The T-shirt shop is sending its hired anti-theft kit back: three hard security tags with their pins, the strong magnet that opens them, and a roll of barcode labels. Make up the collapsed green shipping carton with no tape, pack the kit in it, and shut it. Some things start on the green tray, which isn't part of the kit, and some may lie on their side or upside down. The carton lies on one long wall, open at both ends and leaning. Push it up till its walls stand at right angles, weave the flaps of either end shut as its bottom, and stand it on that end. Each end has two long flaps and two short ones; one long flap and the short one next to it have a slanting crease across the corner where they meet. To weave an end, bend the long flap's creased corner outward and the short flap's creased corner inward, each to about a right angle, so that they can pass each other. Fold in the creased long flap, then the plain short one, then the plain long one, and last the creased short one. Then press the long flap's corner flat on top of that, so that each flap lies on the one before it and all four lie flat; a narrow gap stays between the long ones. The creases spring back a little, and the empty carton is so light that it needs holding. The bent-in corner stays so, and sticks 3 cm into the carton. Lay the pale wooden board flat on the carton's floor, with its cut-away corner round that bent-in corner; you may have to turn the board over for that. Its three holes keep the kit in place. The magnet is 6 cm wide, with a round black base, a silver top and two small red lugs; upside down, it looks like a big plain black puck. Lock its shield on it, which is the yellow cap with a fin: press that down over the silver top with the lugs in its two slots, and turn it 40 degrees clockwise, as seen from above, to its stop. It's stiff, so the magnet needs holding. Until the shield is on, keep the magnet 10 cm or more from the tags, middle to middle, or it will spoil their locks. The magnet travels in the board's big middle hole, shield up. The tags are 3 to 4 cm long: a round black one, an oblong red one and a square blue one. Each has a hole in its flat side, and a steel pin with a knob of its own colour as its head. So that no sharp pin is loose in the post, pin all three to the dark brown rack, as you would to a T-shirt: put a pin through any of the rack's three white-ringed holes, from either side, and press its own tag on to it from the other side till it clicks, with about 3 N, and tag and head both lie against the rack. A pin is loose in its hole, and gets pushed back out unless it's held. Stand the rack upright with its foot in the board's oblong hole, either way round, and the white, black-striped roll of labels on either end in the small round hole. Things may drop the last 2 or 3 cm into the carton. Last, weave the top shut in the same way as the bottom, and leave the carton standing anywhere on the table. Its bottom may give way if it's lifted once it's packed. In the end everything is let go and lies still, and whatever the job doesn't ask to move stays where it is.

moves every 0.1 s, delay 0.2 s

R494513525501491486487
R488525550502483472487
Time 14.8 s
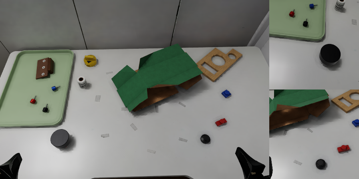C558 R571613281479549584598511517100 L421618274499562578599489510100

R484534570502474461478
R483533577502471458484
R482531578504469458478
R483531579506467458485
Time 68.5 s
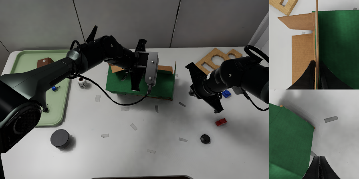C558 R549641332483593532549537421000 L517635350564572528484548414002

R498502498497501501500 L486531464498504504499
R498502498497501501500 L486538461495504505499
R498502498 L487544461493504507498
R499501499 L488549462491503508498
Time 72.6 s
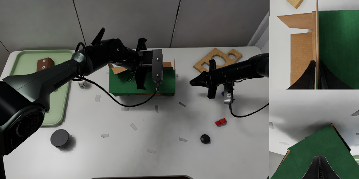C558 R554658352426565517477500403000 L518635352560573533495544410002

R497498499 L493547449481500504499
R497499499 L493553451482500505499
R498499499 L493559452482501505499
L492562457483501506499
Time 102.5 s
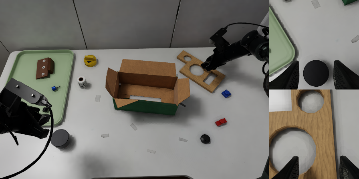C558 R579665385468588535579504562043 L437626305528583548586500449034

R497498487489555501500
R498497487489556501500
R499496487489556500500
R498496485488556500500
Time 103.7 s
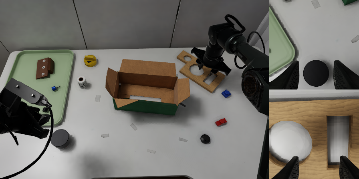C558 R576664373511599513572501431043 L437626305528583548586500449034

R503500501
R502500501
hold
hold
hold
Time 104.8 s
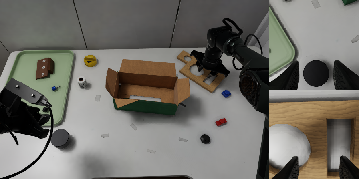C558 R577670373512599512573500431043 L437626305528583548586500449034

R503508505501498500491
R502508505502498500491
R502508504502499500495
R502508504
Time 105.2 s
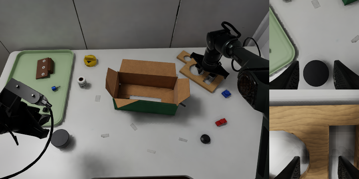C558 R577673374511599512573500432035 L437626305528583548586500449034

R502507501
R502506500500499500477
R501503500500499500477
R501503499500499500487
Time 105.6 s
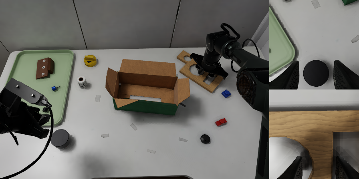C558 R578675375511598513574501432025 L437626305528583548586500449034

R500503499500499500490
R500503499500500500490
R500502499500500500490
R500502499
R500502499
R500502499
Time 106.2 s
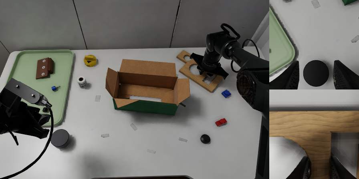C558 R578675375512598513574501433022 L437626305528583548586500449034

R500502500
R500502500
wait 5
R499484498
R498467497
R491447493502498500490
R484426492506496501490
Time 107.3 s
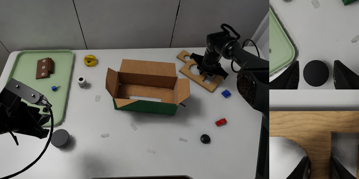C558 R578674375512598513574500433022 L437626305528583548586500449034

R477413492511493501490
R471411490512492501490
R466417486512491502490
R464422483512490502490
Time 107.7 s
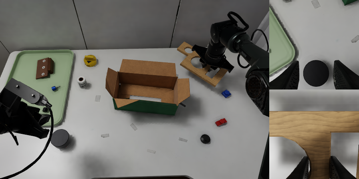C558 R574654372511597521577505437022 L437626305528583548586500449034

R460444480507488502490
R457464479503487501490
R455480477499486500490
R466486481498490500490
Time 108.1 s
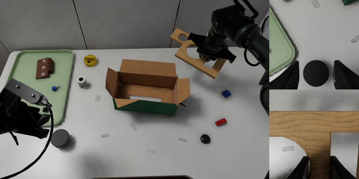C558 R563637368507595530584510447022 L437626305528583548586500449034

R467485481499489501490
R464483480499488501490
R460483478499487501490
R465483481500489501490
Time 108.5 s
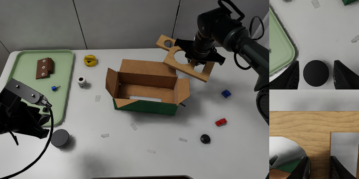C558 R552637362505596527590507457022 L437626305528583548586500449034

R465485480500489501490
R463485479500488500490
R460486477499487500490
R466485481499489501490
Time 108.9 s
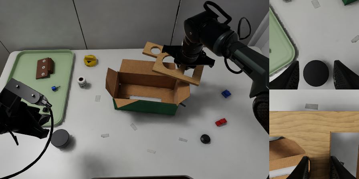C558 R541637356503597525595505469022 L437626305528583548586500449034

R467487481499488501490
R466488481499488500490
R466489481500488500490
R467490482499489500490
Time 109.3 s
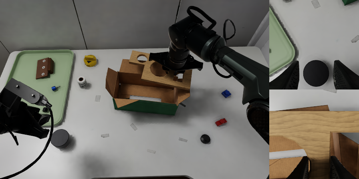C558 R531637351501597523598503481022 L437626305528583548586500449034

R477490488500493501490
R488496493499496501490
R494500496499499501490
R496503497498499500490
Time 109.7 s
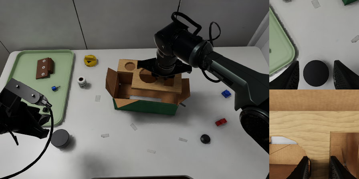C558 R523638347500598522600502491022 L437626305528583548586500449034

R496503497
R496501498
R497499499500500501490
R496499499
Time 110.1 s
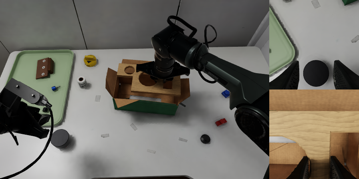C558 R523642346502598519600500491022 L437626305528583548586500449034

R496499499500500501490
R496498500
R497495500
R496492500
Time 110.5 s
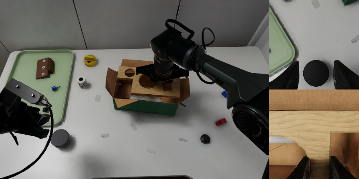C558 R523645346503598518600499491022 L437626305528583548586500449034

R496490500
R497490500
R497490500
R497490500
R497490500
R497491500
R498492500
R498494500
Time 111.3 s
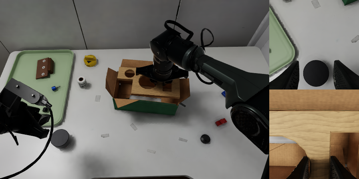C558 R523645346503598518600499491022 L437626305528583548586500449034

R498496500
R499498499
hold
hold
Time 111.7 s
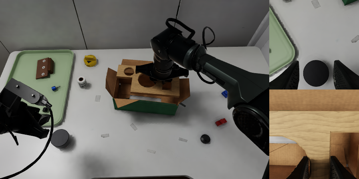C558 R522643346501598519600501491022 L437626305528583548586500449034

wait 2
R500510498499502500490
R499520496499503500490
R499527496498503500490
R499530499
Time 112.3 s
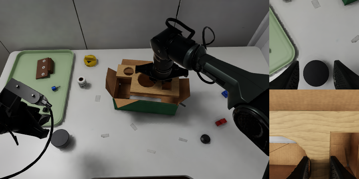C558 R522644345502598519599500490022 L437626305528583548586500449034

R499531501
R499531501
R500534502
R500535502
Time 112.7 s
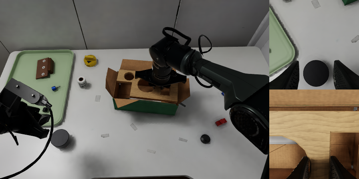C558 R522652345501598518599501488022 L437626305528583548586500449034

R501529502
R502526502
R502523502
R502523502
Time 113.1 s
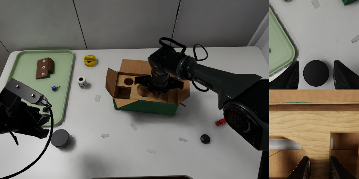C558 R521659344501599517599501488022 L437626305528583548586500449034

R503521501
R504517501
R504515501
R504515502
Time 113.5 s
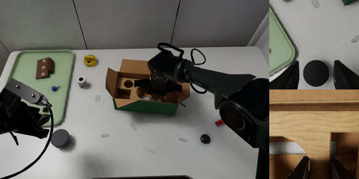C558 R521664344501599517599502488022 L437626305528583548586500449034

R504516502
R504517501
R504516501
R504513501
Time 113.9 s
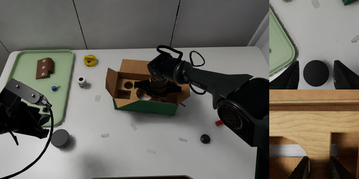C558 R521666345500598517599502488022 L437626305528583548586500449034

R504510501
R504508501501499499515
R504508500500499499515
R503507500500500499511
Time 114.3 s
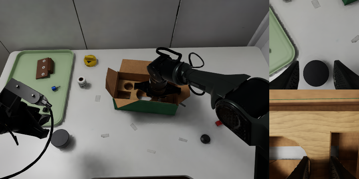C558 R521667345501598518599502488025 L437626305528583548586500449034

R503505499
R503505499
R502503499
R501502499
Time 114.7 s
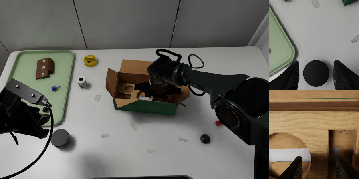C558 R521668345501598518599501488036 L437626305528583548586500449034

R501502499
R501502499
R501502499
hold
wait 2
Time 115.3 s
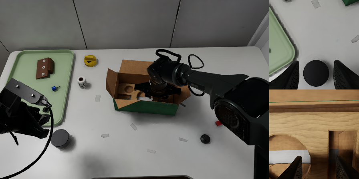C558 R521669345501598518599501488036 L437626305528583548586500449034

R501488499 L504509525500498500505
R501475499 L509519549499495500505
R501461499 L511525569499492500508
R500448500 L511526577500490501506
R494444500 L512528579500490501509
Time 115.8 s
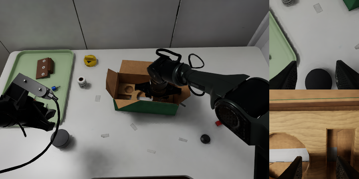C558 R523666344503599517599499488036 L439631316527584547587499452042

R491445498 L512526579501490501506
R475451490511485504510 L512526579500491500508
R461455483521472506510 L513526578500491500505
R446461478529461508514 L513526577500491500507
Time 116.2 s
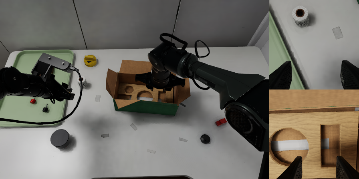C558 R522651344503598519599500488040 L442641341521585548592499461052

R438465479533457510510 L513527577500491500505
R435470478533456512514 L513527576500491501500
R432473476532456513510 L513527576499491501500
R429479473530455514514 L513528573498492501500
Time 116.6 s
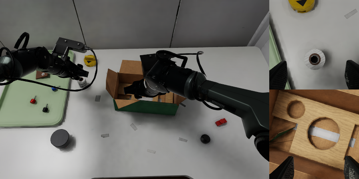C558 R505644336480588543594506532057 L446651367516586549595499470059

R427485470528454515510 L512529571497492501500
R424493467525454517515 L507520546497494500500
R423499464522454518510 L503511520498496500500
R423507463519455520511 L500504504
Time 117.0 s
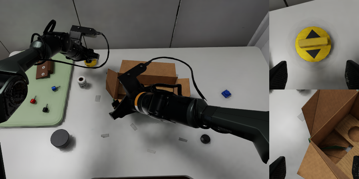C558 R484642326444569546567504574075 L449660390511586549598500478059

R424510461517456522507
R431520463512460522500
R437528468509465522500
R442535472507469523500
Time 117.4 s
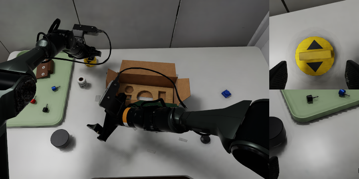C558 R461651314416550520525502597086 L449661391511587549598499480059

R446540475505471524500
R464521484504480518500
R480501492504489511500
R490486499504496507500
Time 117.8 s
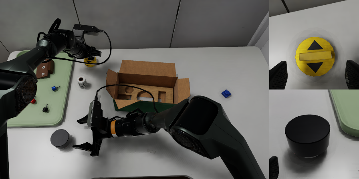C558 R446669303405531492493504600086 L449661391510587548598500480059

R492482504504499506500
R494484504504500505500
R494485504504500504500
R495487503503500504500
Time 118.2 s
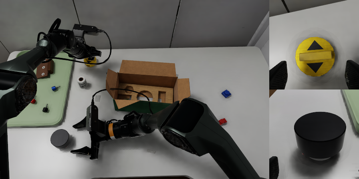C558 R444668303405529489489502599086 L449661391510587548598500480059

R496490503502500503500
R498492502
R499494501
R499497501
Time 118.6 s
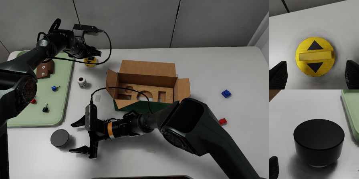C558 R443666303404526489489500599086 L449661391510587548598500480059

hold
hold
hold
R491502499 L500507503
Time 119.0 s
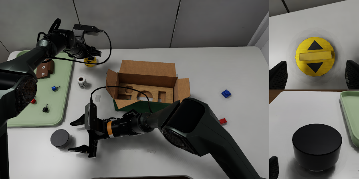C558 R443665303404526490489499599086 L449661391510587548598500480059

R484502498 L501512506
R481505498 L501515507
R484511495498500498500 L501514507
R487514496497501498500 L501510507
R491514498497501497500 L501506507
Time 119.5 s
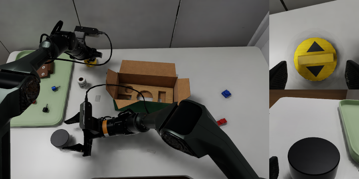C558 R437663303403523490488496599086 L449666392510588547598499480059

R492513498497501497486 L501504508502501500491
R492512499498501497486 L501504508502501500491
R492513498498501497492 L501505508502501500495
R492513498498501497500 L501505507
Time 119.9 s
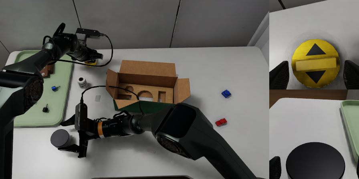C558 R434664303403522490489497599074 L450668394510588547598499480051

R495512498498501497477 L500503506502500500477
R498512498498500497477 L500500504502500500477
R500511499498501497487 L500499503501501500489
R501511500498501497489 L500500503501501500489
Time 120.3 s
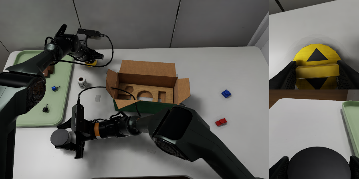C558 R432664302403522490489497599062 L450670395510588547598500480040

R501511499498500497489 L500500503501501500489
R501511500498501497489
R501511499498501497490
R502511499499500497490
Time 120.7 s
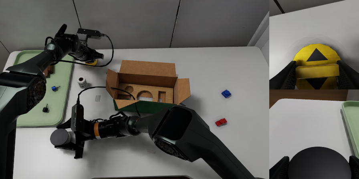C558 R432664303403522490489498599062 L450670395510587548598500480040

R502510499499500497490
R502509499499500497490
R502509499
R502509499
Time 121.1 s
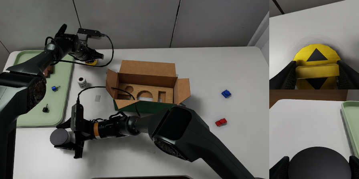C558 R432664303403522490489498599062 L450670395510587548598500479040

R502508499
R502507499
R502506499
R502506499
R502506499
R502506499
R501505499
R501505499
R501505499
R501505499
R501504500
R501504499
R501504499
R501504499
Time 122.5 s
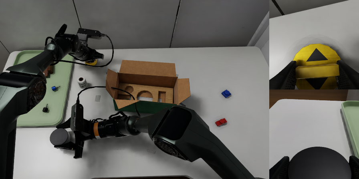C558 R432664303403522490489498599062 L450670395510587548598500479040

R501504500
R501504499
R501504499
R501504500
R503489500 L500485499
R505475500 L500470499
R513460504484508505490 L500472499
R519445507470516513490 L500475500
R523432511461522520490 L500481502
R523419517458526526490 L499486501
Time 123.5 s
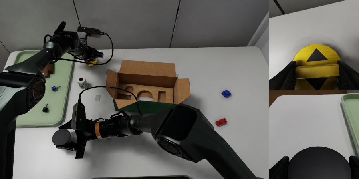C558 R436664302404527493496513599062 L450666395510588547598500479040

R521406520459527530490 L501475475494488492490
R519392522462528534490 L502463449486476484490
R517381522464529537490 L503455430480466477490
R518378523466530538490 L505454424478462475490
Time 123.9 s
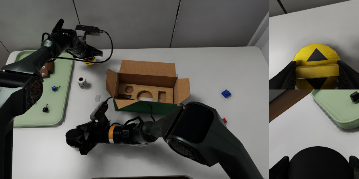C558 R448660306404526515528561574062 L450661389511590543599493489040

R520384524466530537490 L506458421477461474490
R524394525465531535490 L505460420476462474490
R526410525465531534490 L505460419476462474490
R527423525464531533490 L504460420475462474490
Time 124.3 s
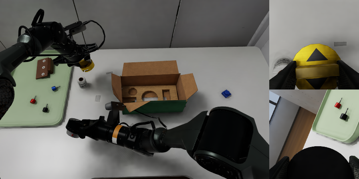C558 R455642310410521539533591527062 L453645364522593529589469534040

R528440524464531533490 L504459420475461475490
R529452524464531532490 L504460420475462474490
R528457524465532531490 L507462422475462474490
R528458525466532530490 L509465425475462474490
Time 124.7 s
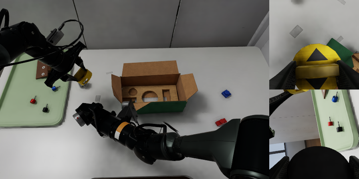C558 R465639315425532558517594470062 L456631339538591520554461574040

R527459525466533530490 L515481447482474482490
R526459527467533530490 L519496468489486491490
R516453526482524524490 L514504485495496497490
R508448524496516518490 L509504493
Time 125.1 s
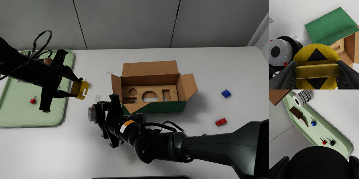C558 R475644316441553561487568428062 L460622322551584518518469593040

R501445521507509514490 L503502496
R498444520511506512490 L502501496
R498445520512506511490 L502501496
R498445520512506511490 L502501496
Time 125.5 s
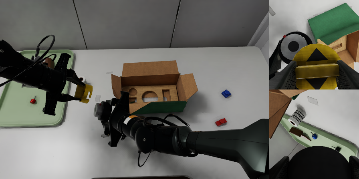C558 R477645317444558559476557421062 L462622321551584517518470594040

R499451518511505510490 L502501497
R501465515509505507490 L501500498
R502482509505503503490
R501494504503501501490
